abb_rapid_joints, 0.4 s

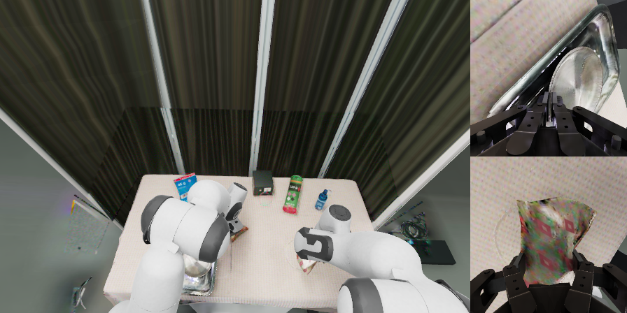R joints -6 -7 2 -160 0 154 10, 376 -281 113, 0 -1 -100, -86 -51 0, 56. L joints -25 29 7 -124 9 115 58, 387 170 33, -51 37 -78, -62 47 63, 3. Camera -58 32 1149, 67 5 -74, 9 -100 2
T_ROB_R: MoveAbsJ [-6.0,-7.1,1.7,-160.5,0.0,153.5,10.1], vmax, fine, tool0;
T_ROB_R: g_MoveTo 56.2;
T_ROB_L: MoveAbsJ [-24.7,29.2,7.0,-123.7,9.1,115.1,57.5], vmax, fine, tool0;
T_ROB_L: g_MoveTo 2.9;

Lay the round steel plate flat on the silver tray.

T_ROB_R: g_MoveTo 56.0;
T_ROB_L: MoveAbsJ [-24.7,28.8,7.0,-124.1,9.1,115.1,57.3], vmax, fine, tool0;
T_ROB_L: g_MoveTo 0.1;
